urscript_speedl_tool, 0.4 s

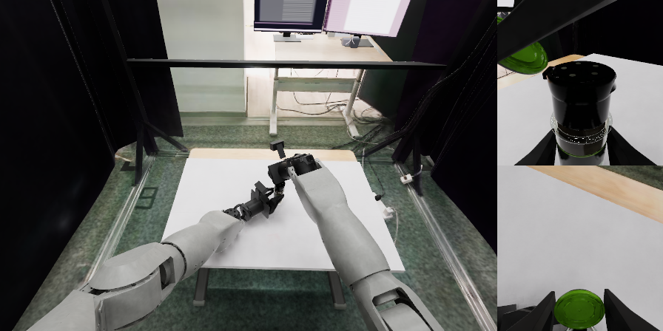R 94 653 629, -31 72 61, 90 1 44, 40. L 109 731 591, 81 3 58, 58 0 -81, 41. Base. Camera 782, 0 70 71, 100 0 0

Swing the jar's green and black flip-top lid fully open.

speedl(in_tool([0.007, 0.000, 0.018, -0.01, -0.06, -0.01]), a=5) # right
rq_move(146) # right
speedl(in_tool([0.000, 0.000, 0.000, 0.00, 0.00, 0.00]), a=5) # left
rq_move(161) # left
set_base([0.000, 0.000, 0.000])
